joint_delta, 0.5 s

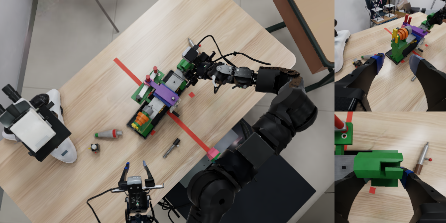R joints 20 36 -43 86 43 -26 -32, 360 -149 114, 63 7 -78, 13 -99 2, 46. L joints 46 -59 -11 93 -30 -30 -36, 215 238 218, 75 -61 -26, -63 -78 0, 44. Camera 67 239 1402, 17 -16 -97, -69 -72 0

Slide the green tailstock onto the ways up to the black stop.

R495519516499533545517489 L500500500500500500500499
